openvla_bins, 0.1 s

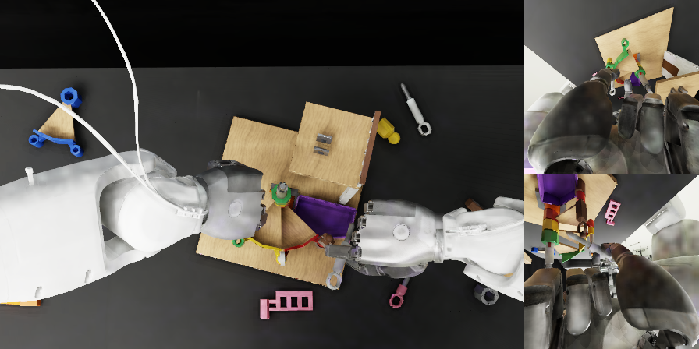R 117 121 843, -43 26 87, 81 55 23, 10, tips -44 -85 192, -42 -102 192, -26 -77 96, -8 -80 90, 10 -86 79. L -45 50 819, -8 -3 100, 97 -23 7, 18, tips -45 82 192, -43 107 192, -25 79 99, -6 81 93, 14 87 84. Camera 1030, 0 -20 -98

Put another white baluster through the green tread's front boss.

125 116 112 117 112 161 0 128 128 128 128 128 128 128 128 128 128 128 128 128 128 128 128 128 128 128 128 128 53 128 128 128 128 128 128 128 128 128 128 128 128 128 128 128
